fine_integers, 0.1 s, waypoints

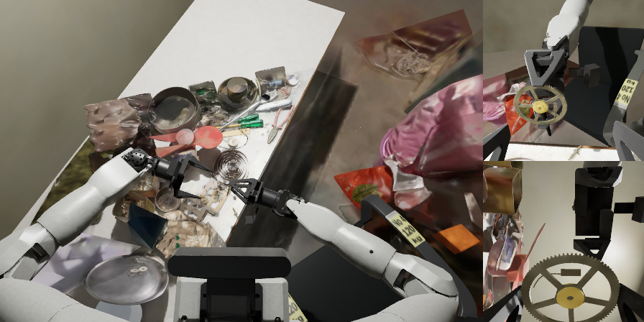R 485 29 203, 31 94 11, -16 -6 98, 77. L 474 121 247, -27 -94 -21, -94 31 -16, 89. Camera 54 -28 1281, 43 2 -90, 2 -100 -2
48527,2907,20257,1736,18920,20609,7736,47397,12122,24722,10163,-16130,10242,8900

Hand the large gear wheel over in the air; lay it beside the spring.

49607,2252,19630,2516,19867,19783,6644,46056,15157,26438,10033,-16301,10204,8957
